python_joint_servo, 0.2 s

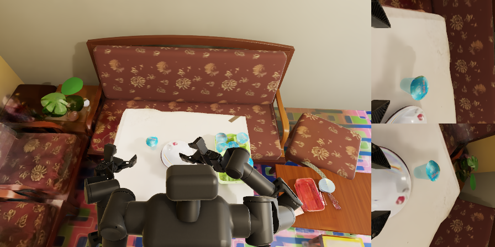R joints -21 -40 36 -136 -57 60 -15, 410 22 141, 51 64 -57, 79 -62 0, 69. L joints 21 12 28 -153 -6 73 -49, 375 328 150, 78 -23 -58, -26 -96 3, 108. Camera -140 2 1232, 55 2 -84, 4 -100 0
right.servo_j([-0.367, -0.691, 0.623, -2.367, -0.998, 1.040, -0.254])
right.gripper.move(0.069)
left.servo_j([0.364, 0.207, 0.486, -2.673, -0.098, 1.276, -0.847])
left.gripper.move(0.108)

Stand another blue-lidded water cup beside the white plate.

right.servo_j([-0.264, -0.809, 0.537, -2.443, -1.031, 0.982, -0.247])
right.gripper.move(0.070)
